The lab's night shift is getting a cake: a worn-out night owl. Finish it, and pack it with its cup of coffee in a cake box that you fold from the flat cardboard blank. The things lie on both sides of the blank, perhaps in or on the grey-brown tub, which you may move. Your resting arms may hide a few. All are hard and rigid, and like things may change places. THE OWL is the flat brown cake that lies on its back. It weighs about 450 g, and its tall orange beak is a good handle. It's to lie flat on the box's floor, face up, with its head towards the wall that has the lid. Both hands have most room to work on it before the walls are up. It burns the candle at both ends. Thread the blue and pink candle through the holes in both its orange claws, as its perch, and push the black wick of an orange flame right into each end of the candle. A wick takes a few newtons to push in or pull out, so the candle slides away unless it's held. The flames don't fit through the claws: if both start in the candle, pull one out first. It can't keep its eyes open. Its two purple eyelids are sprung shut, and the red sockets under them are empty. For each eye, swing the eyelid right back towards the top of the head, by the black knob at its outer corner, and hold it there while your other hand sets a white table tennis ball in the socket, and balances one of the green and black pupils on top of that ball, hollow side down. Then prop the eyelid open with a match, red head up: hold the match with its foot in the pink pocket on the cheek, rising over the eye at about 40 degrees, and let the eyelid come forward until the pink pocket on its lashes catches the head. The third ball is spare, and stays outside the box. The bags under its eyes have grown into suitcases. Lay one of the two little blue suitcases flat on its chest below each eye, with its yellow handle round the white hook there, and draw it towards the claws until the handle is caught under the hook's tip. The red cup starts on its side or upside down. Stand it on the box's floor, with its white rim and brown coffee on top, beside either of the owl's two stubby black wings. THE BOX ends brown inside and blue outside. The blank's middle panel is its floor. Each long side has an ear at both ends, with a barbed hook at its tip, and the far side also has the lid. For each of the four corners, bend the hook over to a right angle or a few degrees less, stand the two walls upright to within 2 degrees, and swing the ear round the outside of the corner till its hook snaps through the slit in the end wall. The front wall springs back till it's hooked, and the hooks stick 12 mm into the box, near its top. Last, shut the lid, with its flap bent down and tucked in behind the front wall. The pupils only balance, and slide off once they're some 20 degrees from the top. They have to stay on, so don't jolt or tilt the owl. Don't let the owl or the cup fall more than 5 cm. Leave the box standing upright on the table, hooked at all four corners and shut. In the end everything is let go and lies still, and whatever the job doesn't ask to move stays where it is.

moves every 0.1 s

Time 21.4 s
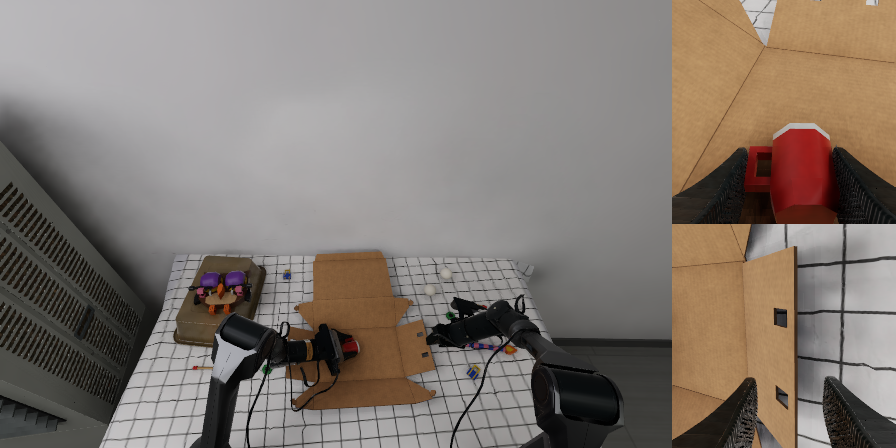C547 R575717338453587513588547504036 L519730341587542525527500404045

L505496501
L505496501
L505496501502501498514
L505496501502501498512
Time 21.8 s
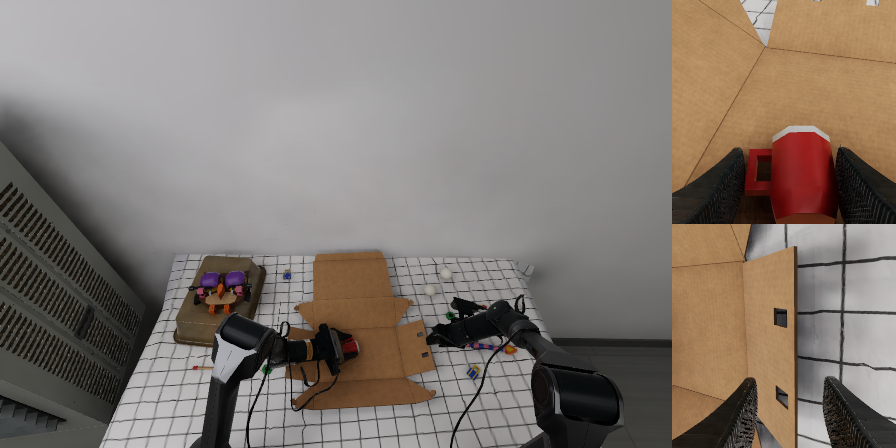C547 R575717338453587513588547504036 L519730341587542525527500404053

L505496501502501498506
L505496501
L505496501
L504496500
